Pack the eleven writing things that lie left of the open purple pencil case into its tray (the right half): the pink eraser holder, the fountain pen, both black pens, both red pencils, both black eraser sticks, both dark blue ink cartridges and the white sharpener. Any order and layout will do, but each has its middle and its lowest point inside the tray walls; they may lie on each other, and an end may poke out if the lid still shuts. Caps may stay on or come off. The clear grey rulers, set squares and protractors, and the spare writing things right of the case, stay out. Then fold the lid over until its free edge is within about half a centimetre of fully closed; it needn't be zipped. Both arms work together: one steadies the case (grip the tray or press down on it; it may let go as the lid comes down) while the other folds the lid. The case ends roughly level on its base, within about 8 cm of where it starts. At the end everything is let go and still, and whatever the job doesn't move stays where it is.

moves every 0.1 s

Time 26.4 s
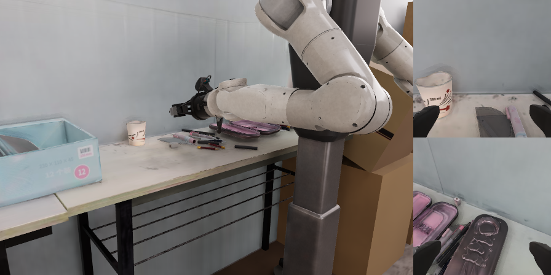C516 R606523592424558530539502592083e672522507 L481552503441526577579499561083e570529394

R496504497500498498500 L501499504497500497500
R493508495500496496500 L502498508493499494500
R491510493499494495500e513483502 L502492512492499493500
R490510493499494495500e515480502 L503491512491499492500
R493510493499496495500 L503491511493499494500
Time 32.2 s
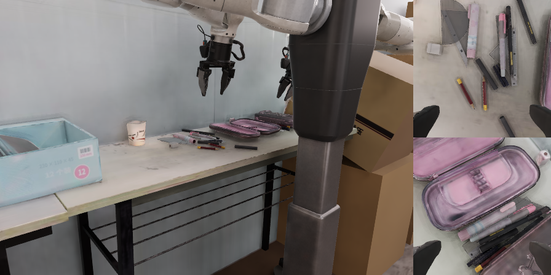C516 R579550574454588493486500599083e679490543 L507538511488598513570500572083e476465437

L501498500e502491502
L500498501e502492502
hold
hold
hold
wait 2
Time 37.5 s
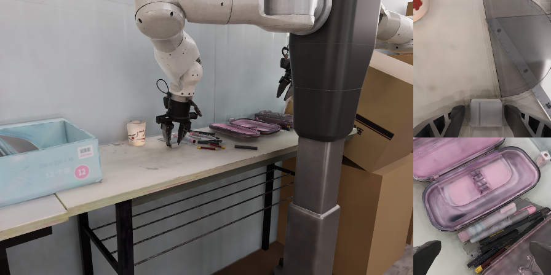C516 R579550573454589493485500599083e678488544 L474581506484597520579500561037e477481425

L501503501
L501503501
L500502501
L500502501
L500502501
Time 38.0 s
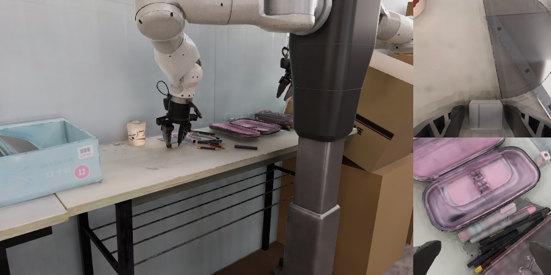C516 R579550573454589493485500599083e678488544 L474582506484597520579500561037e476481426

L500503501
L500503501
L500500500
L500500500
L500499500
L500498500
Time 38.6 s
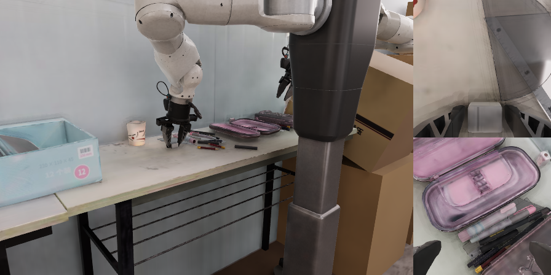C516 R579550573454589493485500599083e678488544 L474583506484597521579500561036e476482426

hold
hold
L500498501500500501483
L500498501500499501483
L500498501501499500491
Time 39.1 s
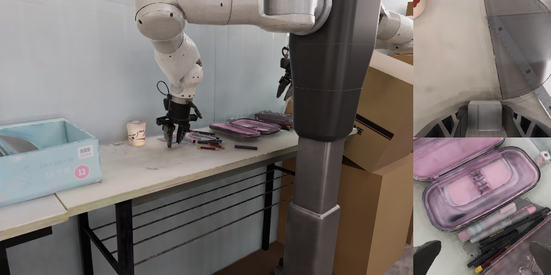C516 R579550573454589493485500599083e678488544 L474582506484597520579501562026e476481426

L500499501501500500493
L500493502501500500493
L500487502500500500494
L500475502500500500504
L500467502501500500490
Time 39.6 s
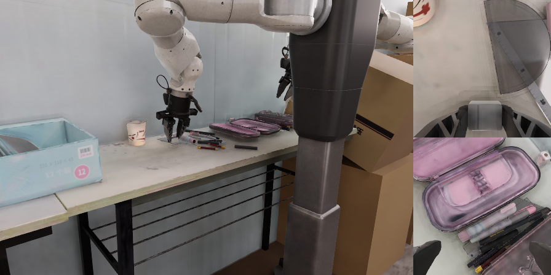C516 R579550573454589493485500599083e678488544 L474576505484597520578500562026e477479424

L499478503
L500493503501501501504
hold
hold
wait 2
L508497510
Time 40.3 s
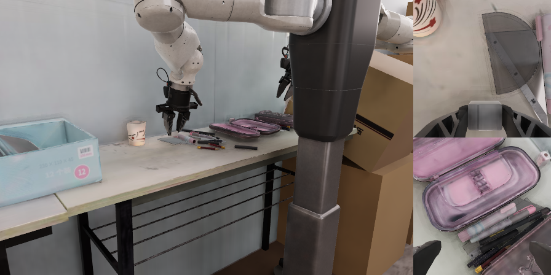C516 R579550573454589493485500599083e678488544 L474572507484596521579500562026e477478424

L517494520501500499500
L522492526502500498500
L522492526
L522493527501500498500
L513496517e499506513
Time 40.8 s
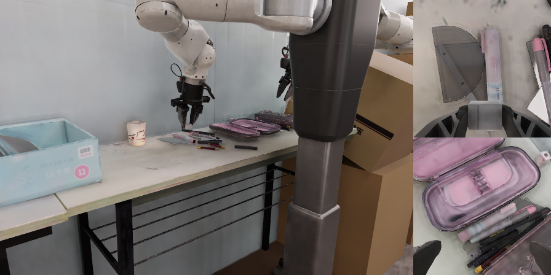C516 R579550573454589493485500599083e678488544 L485568519486596522579497561026e475478436

L513497517501499499500e500508513
L520497522501499498500
L524495528
L512497517
L514499517501500499500
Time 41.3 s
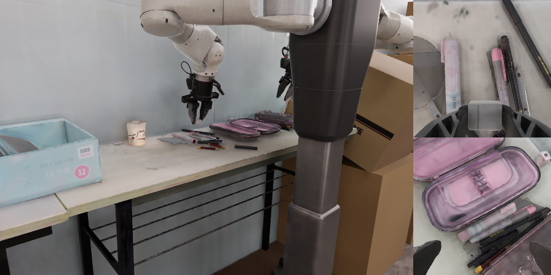C516 R579550573454589493485500599083e678488544 L494567529488596524579495561026e476480446

L519499523502499498500
L524499527502500498490
L513499516e503510515
L514500517501499498504e504511515
L519501523
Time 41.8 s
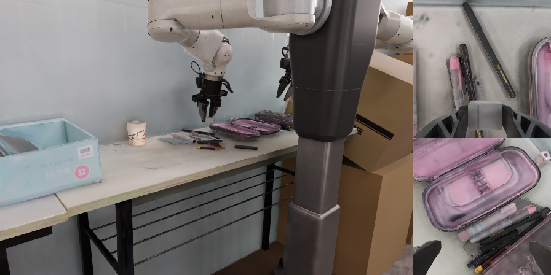C516 R579550573454589493485500599083e678488544 L503567540490596526578491562026e478483456

L524500528501500498500
L513500517501499499490
L513500517501499499490
L519500523501499498504
L524500527e513513524
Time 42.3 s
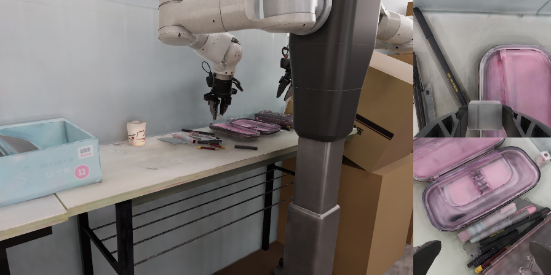C516 R579550573454589493485500599083e678488544 L513566552492596528578489561026e483485468

L513500517501499499490e508511513
L514501517
L518500524501499498504
L524500527501500497500
L513500517501499498490
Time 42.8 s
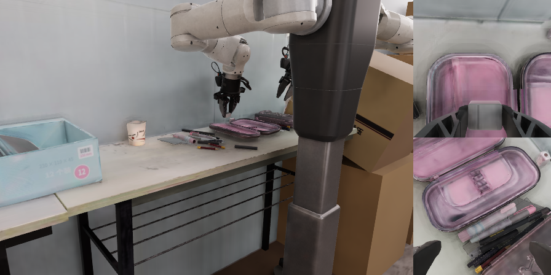C516 R579550573454589493485500599083e678488544 L523567563495596529578486561026e489489479

L514500518
L520500524501499498504
L524499527502500498500e520510521
L513500517501499498490e512509511
L514501516
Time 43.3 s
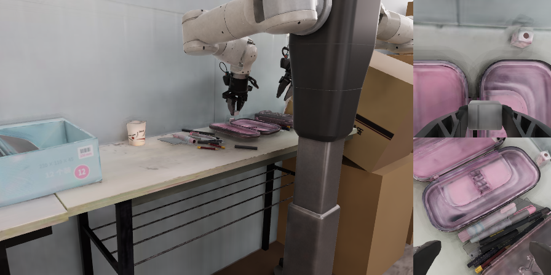C516 R579550573454589493485500599083e678488544 L532566573496595531577483561026e497492487

L518501523501499498504
L524501527502500497500
L512501517501499499490
L512508516
L516516520501499499504
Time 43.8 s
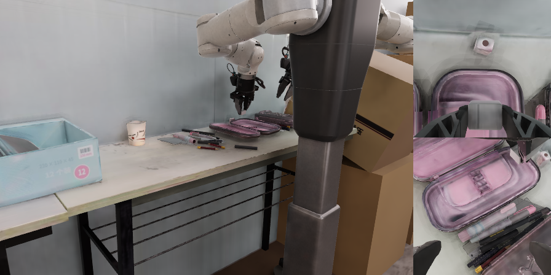C516 R579550573454589493485500599083e678488544 L541568584498594533577480561026e507494495

L514524513e521518508
L503528506500499499490e515519502
L503522502
L502514501499500500504
L501508501499500500514
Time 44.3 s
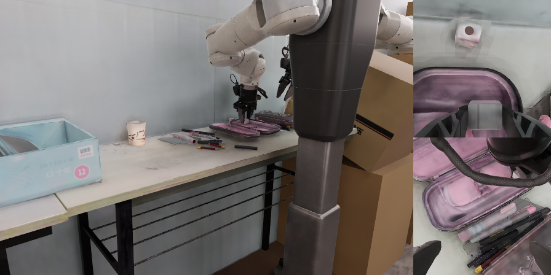C516 R579550573454589493485500599083e678488544 L544578587499594533576480561028e514499497

L501505500500500500507
L499500500
L500496499
L496473497
L492452495
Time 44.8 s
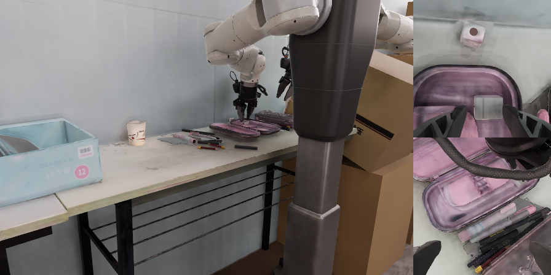C516 R579550573454589493485500599083e678488544 L543572586499595532576480562034e512498497

L495465499e488493495
L501490500e498503498
L503502498
hold
hold
L489501490499500500494
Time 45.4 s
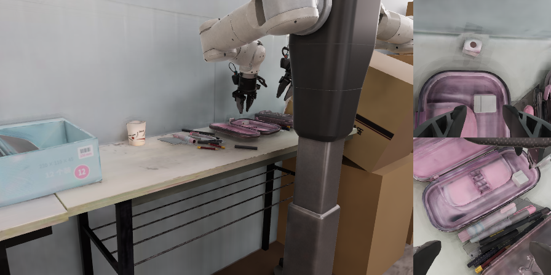C516 R579550573454589493485500599083e678488544 L541566585499594533576480561032e508496495

L478501479498499501494
L480500481
L484499482499500501500
L478500478499500502500
L475501477
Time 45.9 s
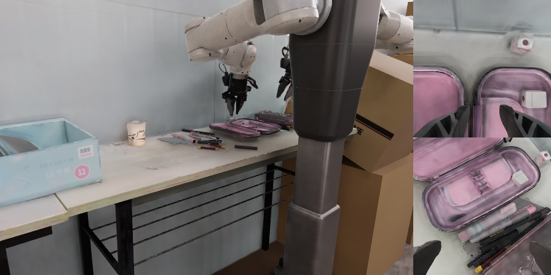C516 R579550573454589493485500599083e678488544 L529567574496595530576483563028e498496486

L477500477499500502500
L476500477498500502500
L476500477498500502500
L476500476
L476500476499500502500
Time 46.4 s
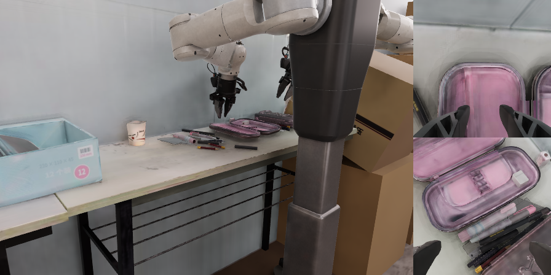C516 R579550573454589493485500599083e678488544 L516567561493596527576488564028e488495475

L477500477498500502500
L477500477498500502500
L475500476499500502500
L476501476499500502500
L477501477498500502500
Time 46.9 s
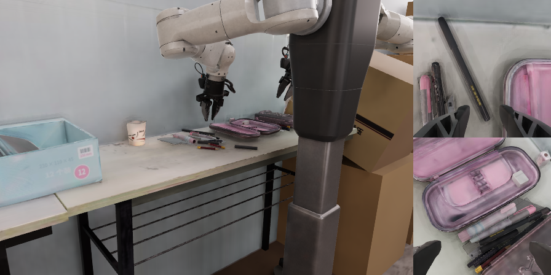C516 R579550573454589493485500599083e678488544 L503568548489596524576492565028e482493463

L476502477e490491479
L475502478499500502500
L475503477498500503500
L478505478
L480505481499500501500
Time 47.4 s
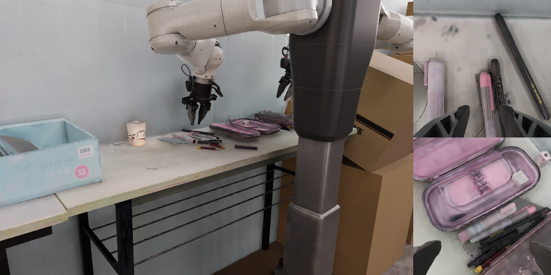C516 R579550573454589493485500599083e678488544 L490570537486597521576497565028e478490452

L486503487
L490503489499500501500
L490504490
L491504491
L493503493
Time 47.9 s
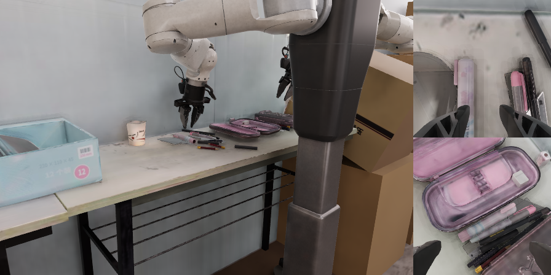C516 R579550573454589493485500599083e678488544 L485571531484597520576499565028e477490446

L495503494499500500500
L496503494
L495503494
L495503495500500501500
L496503495
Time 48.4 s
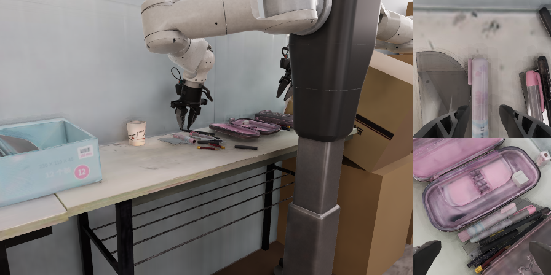C516 R579550573454589493485500599083e678488544 L482572529483597520576500565028e477490444

L498502497
hold
hold
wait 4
L500510499
L500519498
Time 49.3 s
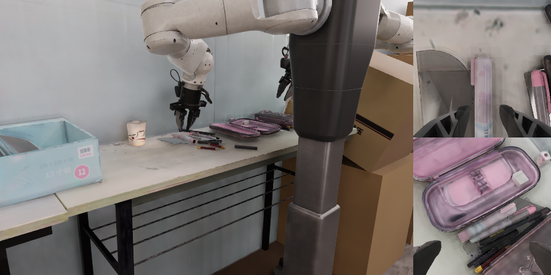C516 R579550573454589493485500599083e678488544 L481575528483596520576500565028e477491443

L501520498
L500516500
L500510501
L500507500
L500503501500500500483
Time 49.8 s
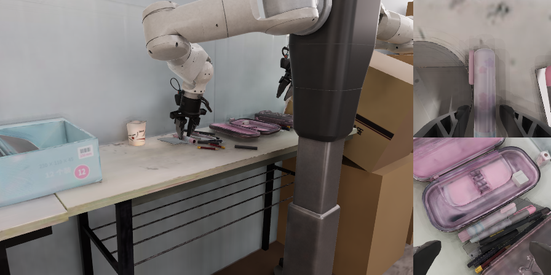C516 R579550573454589493485500599083e678488544 L481581528483597520576500565024e477493444

L501501500500500500483
L502501500500500500491
L501501500500500500494
L501501500500500500494
L501501500500500500494
L501495500500500499504
L501489500
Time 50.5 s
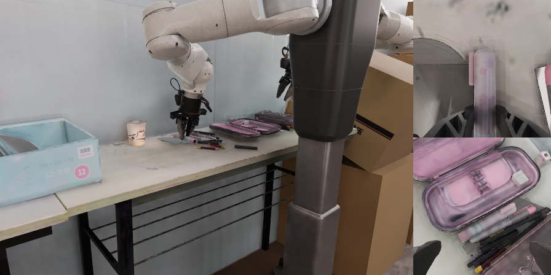C516 R579550573454589493485500599083e678488544 L482581527484597519576500565017e477493444

L500476501
L500466502
L499477503
L499492502e500503499
Le501505499
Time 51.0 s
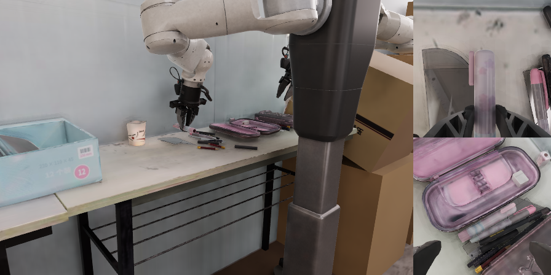C516 R579550573454589493485500599083e678488544 L481572527484597520576500565017e477490442

hold
L500498501
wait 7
L512497507501500499500
L524493513502500498500
L531492517503501497500
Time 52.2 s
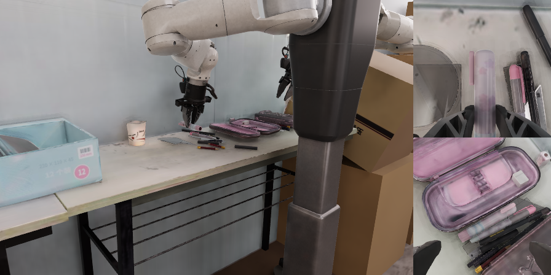C516 R579550573454589493485500599083e678488544 L488570531486597521576497565017e477491445

L530493518503500497500
L531493518502500497500
L520496511
L520498511502500498500
L526498515503500497500
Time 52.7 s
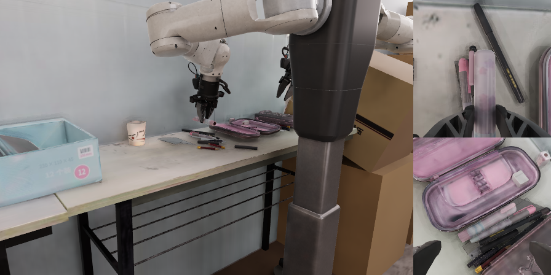C516 R579550573454589493485500599083e678488544 L501567539490596525576491564017e478492453

L533498517503501496500
L521499510
L520500510501500498500
L527500515502500497500
L532501518503500496500
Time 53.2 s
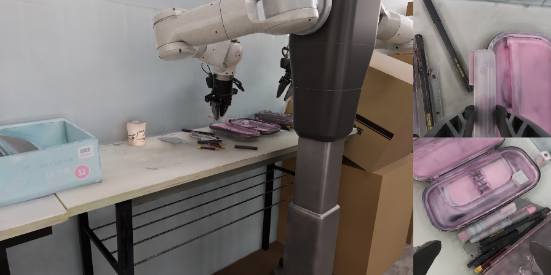C516 R579550573454589493485500599083e678488544 L515566547495595529576484563017e481495461

L520501511
L520501511502500498500
L526501516502500497500
L532501518503500497500e510502521
L520500512502500498500
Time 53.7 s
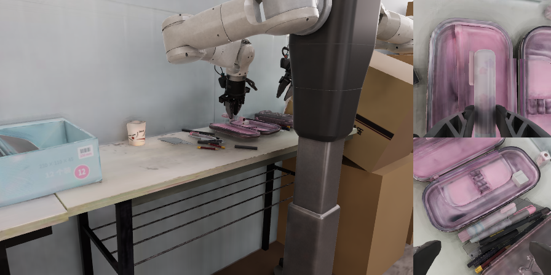C516 R579550573454589493485500599083e678488544 L528566554500594533575478562017e486497469

L519501511501501498500
L525501516502500497500
L532501518503500496500
L519501512502499498500
L519501512502500498500
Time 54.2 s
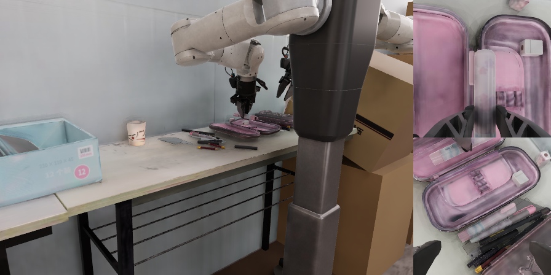C516 R579550573454589493485500599083e678488544 L540566561504593536575473561017e491499477

L526501516503500497500
L532501518503500496500
L519501512
L517508511502500498500
L522516515
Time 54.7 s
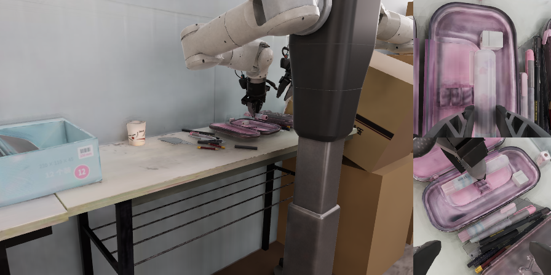C516 R579550573454589493485500599083e678488544 L553568568509591540574467559017e497502483

L517514509
L506517506e510513502
L504525506e511517500
L507523503
L504515503
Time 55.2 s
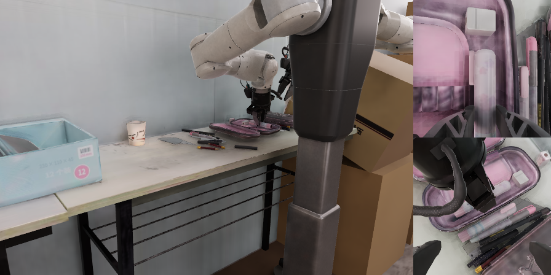C516 R579550573454589493485500599083e678488544 L558577571509591540574467559017e503507486

L502508502500500499514
L501505500500500499507
L498500499
L498497499
L493475494
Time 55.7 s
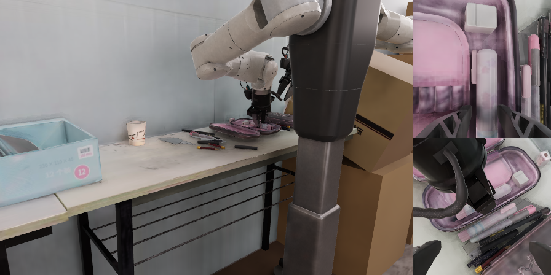C516 R579550573454589493485500599083e678488544 L557577571510591540573466559024e503508486

L487454491
L491466497
L499490500
L500501498e501505498
hold
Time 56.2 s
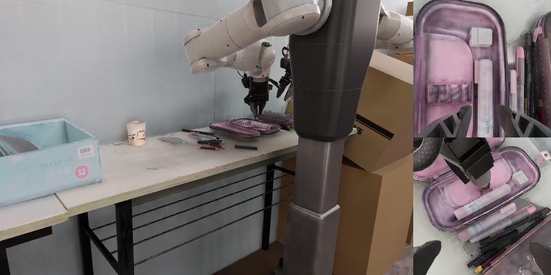C516 R579550573454589493485500599083e678488544 L555566569510591540573466559024e499504484

hold
hold
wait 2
L487501492499499502491
L474502484497498504491
L474501486497498504495
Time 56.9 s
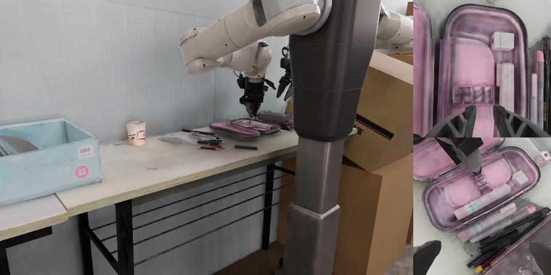C516 R579550573454589493485500599083e678488544 L548567565506592538573470561016e496504480

L476500485497499503500
L472501482497499504500
L470501481497498504500
L483500488498499502500
L482500489498499503500
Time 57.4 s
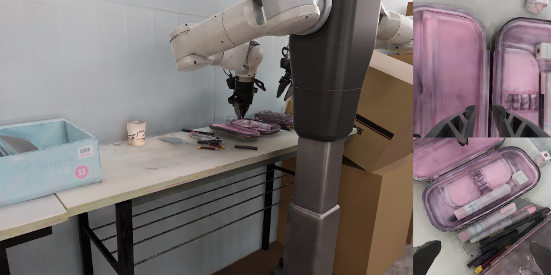C516 R579550573454589493485500599083e678488544 L535567557500594534573477565016e490501473

L474501484497499504500e488485489
L469501481496498504500e486483486
L481499489498499503500
L482501488498499503500
L474502484497498503500
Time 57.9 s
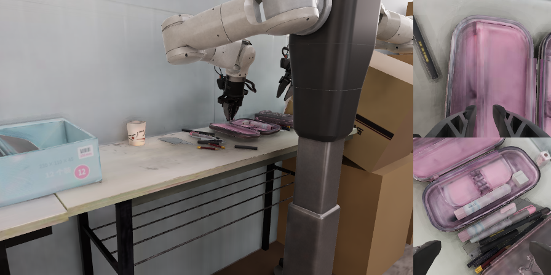C516 R579550573454589493485500599083e678488544 L523568549493596529572485568016e485497468

L468502482496498504500
L482501488497499503500e493485494
L482502488498499503500e493485494
L474503485497499504500
L472505484497498503500
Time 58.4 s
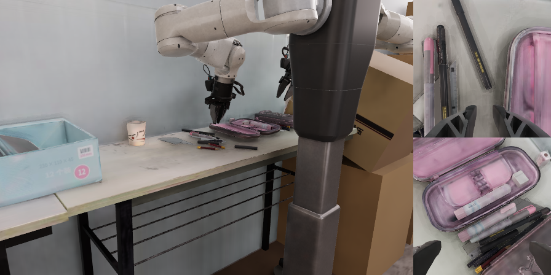C516 R579550573454589493485500599083e678488544 L510570541487596523571493570016e481492462

L481502489498498502500
L485503491498499502500
L486504492498500502500e497490496
L487504492499499502500e497489497
L489501495
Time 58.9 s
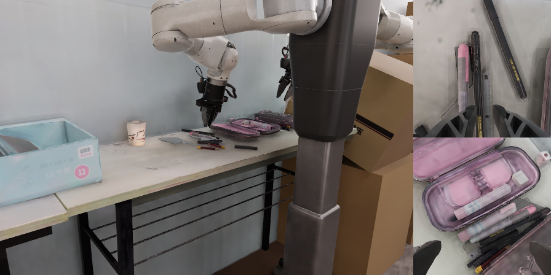C516 R579550573454589493485500599083e678488544 L502571536483597520570497572016e479489458

L492502496499499501500
L493502497
L493502496
L493501496499500501500
L494501497e499491501
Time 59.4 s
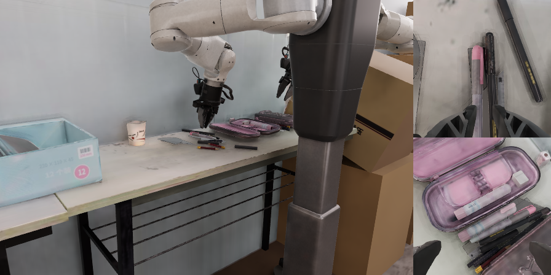C516 R579550573454589493485500599083e678488544 L499572534482597518569499572016e478488456

L495501498e499490502
L497500500
hold
hold
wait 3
L499509500500499501500
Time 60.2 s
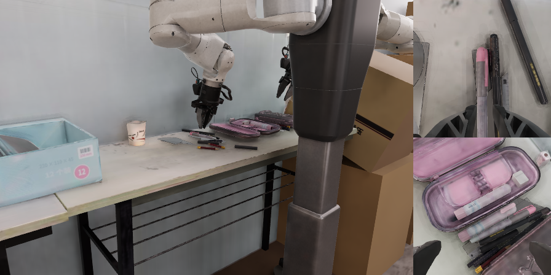C516 R579550573454589493485500599083e678488544 L498573534481597518569500572016e478486457

L498518499500498501500
L499521498
L500517499
L500511499
L500508499
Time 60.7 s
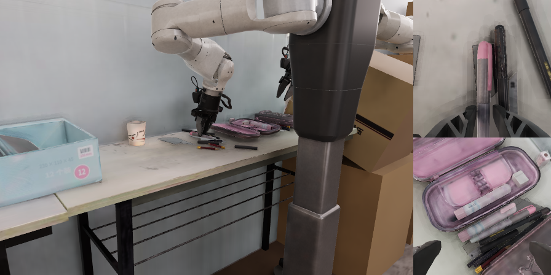C516 R579550573454589493485500599083e678488544 L497580534481596518568500573016e479489458

L500505500500500500491
L501503499500500500491
hold
hold
hold
L501495499
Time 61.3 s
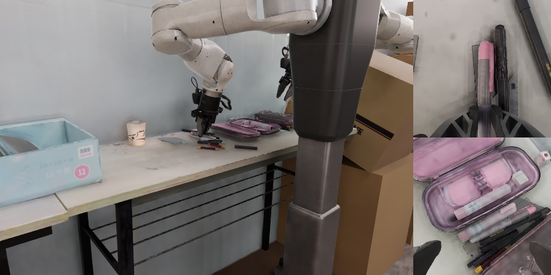C516 R579550573454589493485500599083e678488544 L498581534481596518568500573010e479489458

L500489499
L499476501500500500504
L499467501500500500490
L499478502
L499492502501501501504
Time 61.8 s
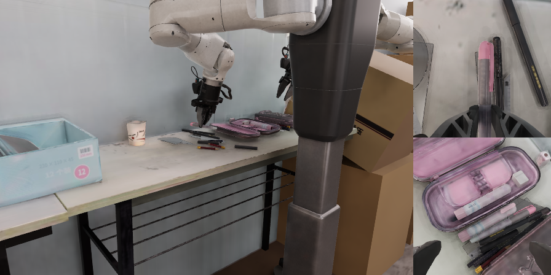C516 R579550573454589493485500599083e678488544 L498571534481597518568500573010e478485457

hold
hold
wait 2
L511496507501500498500
L523492514503501497500
L530491520504502496500
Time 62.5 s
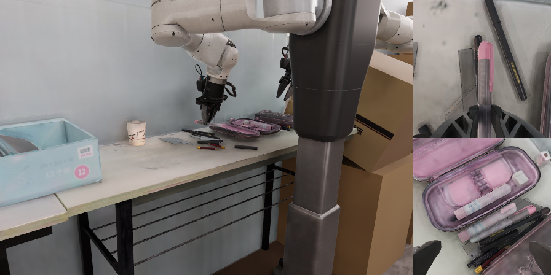C516 R579550573454589493485500599083e678488544 L503569538483596521569496572010e479486459

L531494519504503495500
L531494519504502495500
L522496513502501497500
L523498513503502497500
L528499516504502495500
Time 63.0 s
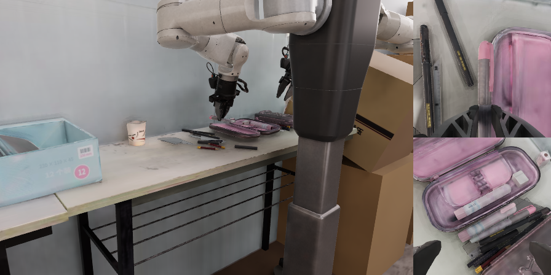C516 R579550573454589493485500599083e678488544 L517567546491596527571488569010e482487466

L532499520504502495500
L521499514502501497500
L522500513503501496500
L528500517504502495500
L533500519504503495500
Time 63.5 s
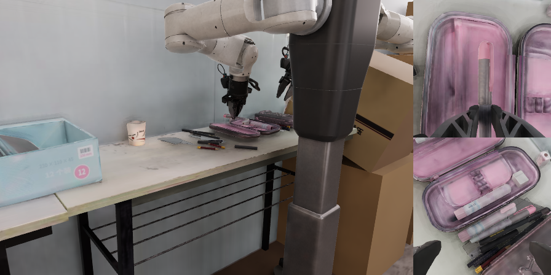C516 R579550573454589493485500599083e678488544 L531567554499594533573478565010e486490473

L521499514503501497500
L521500514503501497490
L528500518504502496490
L533501520504502495504e514517513
L521500514503501496500e510515508
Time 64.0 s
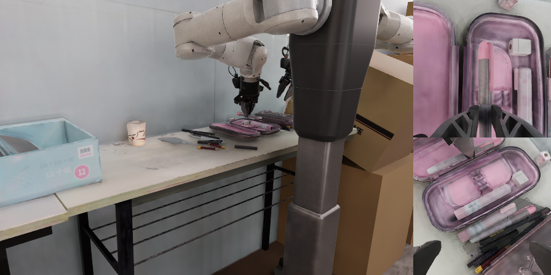C516 R579550573454589493485500599083e678488544 L544567563505592539573470561010e491495480

L519508511501501497500
L523514516502501497490
L518513510501501497490
L508518506500500499504
L507525507
